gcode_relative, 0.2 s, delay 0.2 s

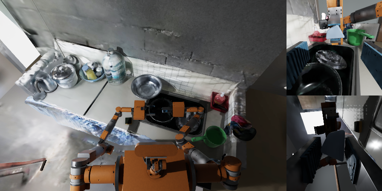R 511 -111 341, 8 99 -14, -6 -13 -99, 29. L 515 -27 330, -4 -100 -2, -100 4 -2, 65. Camera -116 37 1493, 56 1 -83, -1 -100 -2

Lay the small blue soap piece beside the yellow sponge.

T1 G91 G1 X0.3 Y0.8 Z-0.1 A0.1 B0.0 C-0.1 S22.7
T2 G91 G1 X-0.6 Y-1.5 Z-0.6 A0.0 B0.1 C-0.2 S63.7
